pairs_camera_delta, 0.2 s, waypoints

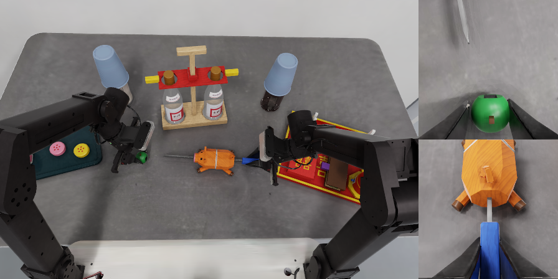R 120 65 782, -72 28 63, 5 -89 46, 16. L -201 50 775, 31 51 80, -23 86 -46, 35. Camera 747, 3 -46 -89

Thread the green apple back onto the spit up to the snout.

R: position x=+0 y=+0 z=+0 rotation rx=+0.0 ry=+0.1 rz=+0.0 grip=-16 | L: position x=+34 y=-7 z=-2 rotation rx=+0.8 ry=-4.0 rz=-10.0 grip=-35
